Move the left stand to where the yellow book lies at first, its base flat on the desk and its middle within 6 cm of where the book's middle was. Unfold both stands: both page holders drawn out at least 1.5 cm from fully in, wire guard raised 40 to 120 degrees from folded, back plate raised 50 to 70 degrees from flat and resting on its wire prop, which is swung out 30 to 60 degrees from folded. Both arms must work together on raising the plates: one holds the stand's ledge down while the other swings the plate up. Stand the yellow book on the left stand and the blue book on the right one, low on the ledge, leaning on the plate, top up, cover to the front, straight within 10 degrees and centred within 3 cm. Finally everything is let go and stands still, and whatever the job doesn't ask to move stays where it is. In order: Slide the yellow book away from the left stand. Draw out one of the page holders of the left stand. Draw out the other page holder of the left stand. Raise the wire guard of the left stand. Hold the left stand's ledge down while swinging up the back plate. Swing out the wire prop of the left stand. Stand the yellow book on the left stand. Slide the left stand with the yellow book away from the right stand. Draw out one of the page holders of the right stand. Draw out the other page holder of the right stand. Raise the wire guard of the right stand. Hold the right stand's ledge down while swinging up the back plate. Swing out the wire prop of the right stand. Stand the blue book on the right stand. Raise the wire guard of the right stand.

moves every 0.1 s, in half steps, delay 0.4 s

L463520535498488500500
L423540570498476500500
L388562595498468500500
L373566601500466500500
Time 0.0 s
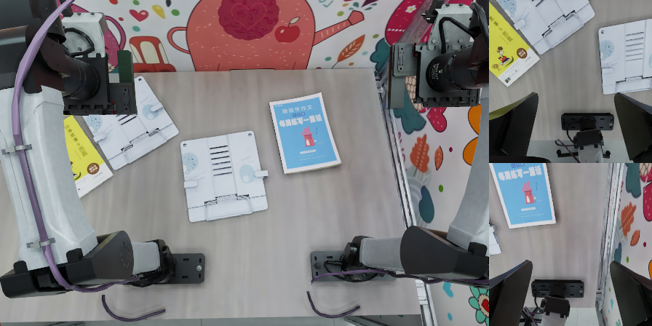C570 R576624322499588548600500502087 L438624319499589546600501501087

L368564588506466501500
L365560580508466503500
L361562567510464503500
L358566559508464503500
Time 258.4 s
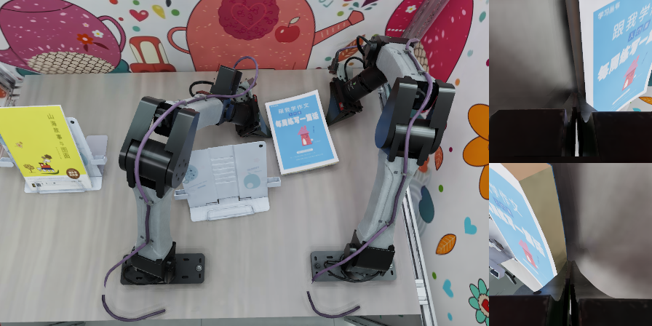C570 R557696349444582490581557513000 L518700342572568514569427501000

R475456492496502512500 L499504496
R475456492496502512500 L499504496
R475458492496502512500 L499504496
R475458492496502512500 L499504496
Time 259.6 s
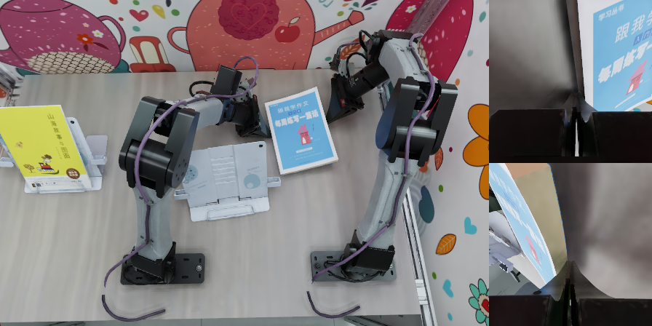C570 R556691349442581490580559512000 L518700342572568514569427501000

R478474495499502508500 L499504496
R480478495497502508500 L499504496
R480482495497500508500 L499504496
R483486494497500508500 L499504496
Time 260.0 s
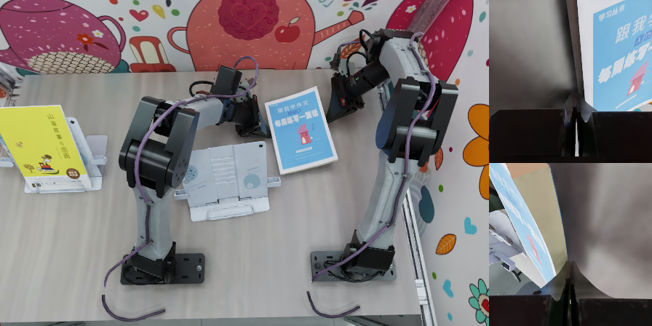C570 R556690348442581490580559512000 L518700342572568514569427501000

R482486495497500506500 L499504496
R482488495497500506500 L499504496
R482488495497500506500 L499504496
R482488495497500506500 L499504496
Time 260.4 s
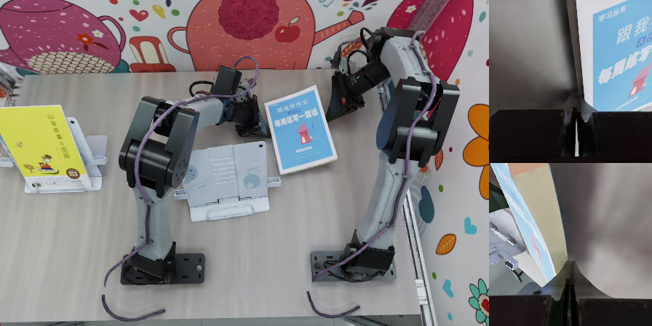C570 R556689348441580490579560511000 L518700342572568514569427501000

R482488495497500506500 L499504496
R482488495497500506500 L499504496
R482488495497500506500 L499504496
R482488495497500506500 L499504496
R482488495497500506500 L499504496
R486484496497500506524 L499504496
R490480497497500504524 L499504496
R486474496497500504519 L499504496
R479470491497500504500 L503504494
R477468493498500502500 L503504494
R475466494498500498500 L503504494
R475468494 L503504494
R474472496499500496500 L503504494
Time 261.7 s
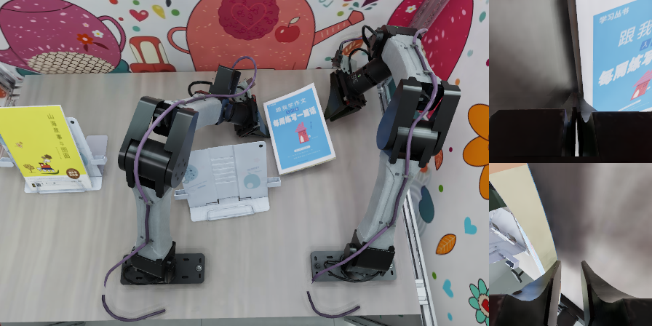C570 R556687349442581490580559511022 L517700342572568513569427501000

R476476497499498494500 L503504494
R476480499501498492500 L503504494
R478484499501498492500 L503504494
R480488501501498490500 L503504494
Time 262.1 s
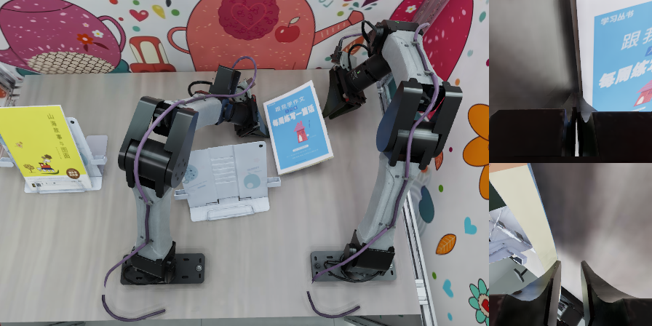C570 R554682348442581491580559511022 L517700342572568513569427501000

R482494501502498488500 L503504494
R485498504502498488500 L503506494
R487502506502496486500 L503504494
R489504507502496484500 L503504494
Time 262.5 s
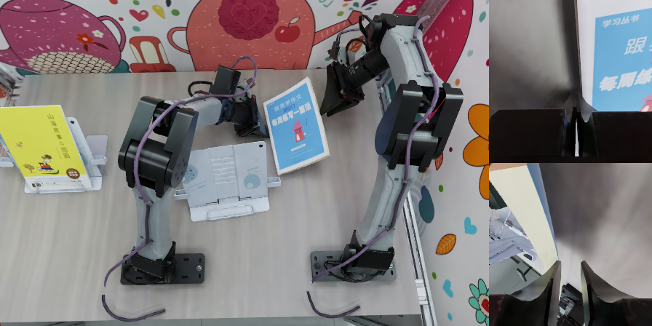C570 R550676347443581491581558510022 L517700342572568513569427501000

R497512510504496484500 L503504494
R504522513504496484500 L503504494
R512528516506496485500 L503506494
R518532517506496485500 L503504494
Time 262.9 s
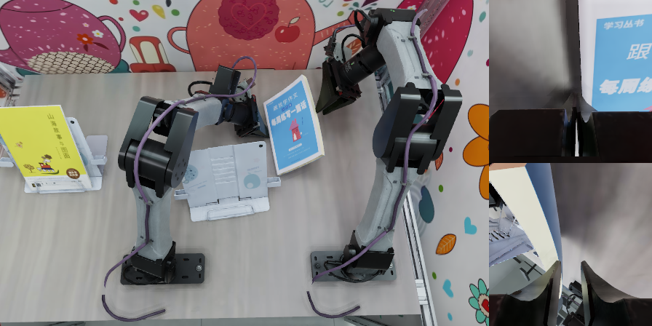C570 R546672346443582490581558509022 L517700342572568513569427501000

R520534519506496485500 L503504494
R520534519506496485500 L503504494
R520534519508496485500 L503506494
R520534519508496485500 L503504494
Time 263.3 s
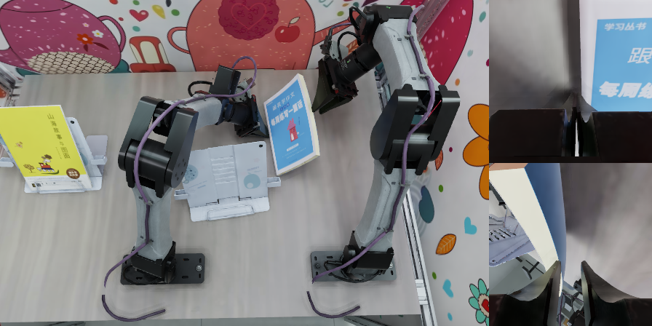C570 R544670345443582489581558508023 L517700342572568513569427501000

R520534519508496485500 L503504494
R520534519508496485500 L503506494
R520534519508494485500 L503504494
R520534519508494485500 L503504494
R520534519508494485500 L503504494
R500500500500500500500 L503504494
L503506494
R502502502 L503504494
R513512508505498493500 L503504494
R522518513508498489500 L503506494
R528520514508498487500 L503504494
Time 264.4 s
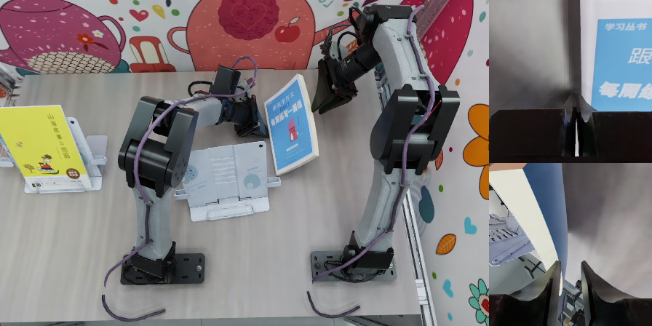C570 R543669344441580488580560506023 L517700342572568513569427501000

R534522515508498485500 L503504494
R536522515508498485500 L503504494
R534522515508498485500 L503504494
R528518514508498487500 L503504494
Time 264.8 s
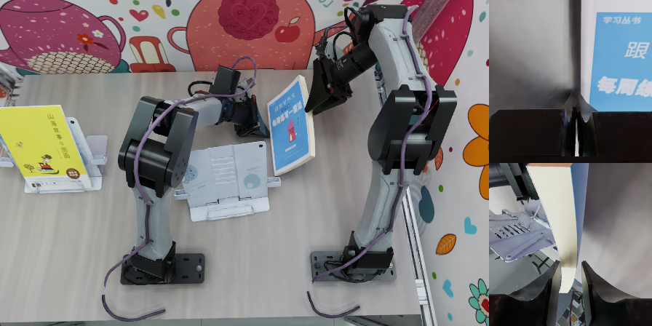C570 R540667343438577486578563505023 L517700342572568513569427501000

R522516513507498491500 L503504494
R517512510507500495500 L503506494
R509508507 L503504494
R503504505 L503504494
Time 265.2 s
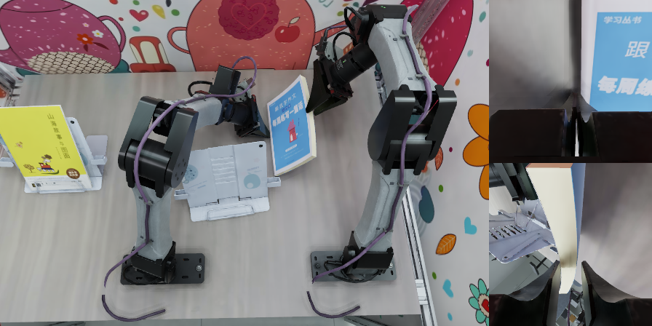C570 R541669343441580487580560506023 L517700342572568513569427501000

L503504494
R499502496 L503504494
R499502496 L503504494
R499502496 L503506494
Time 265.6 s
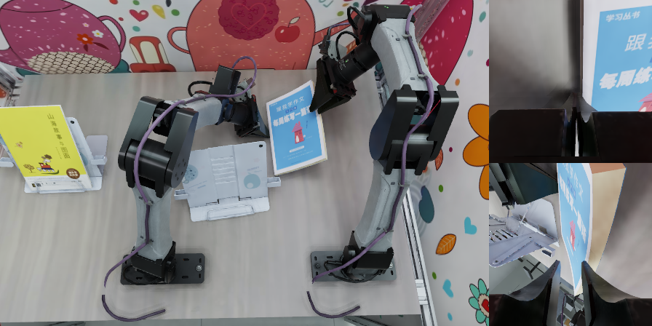C570 R543670345443582490581558509023 L517700342572568513569427501000

R523520495498502502476 L503504494
R547536495499504504476 L503504494
R559544498501506504489 L503504494
R566546503505506507500 L503504494
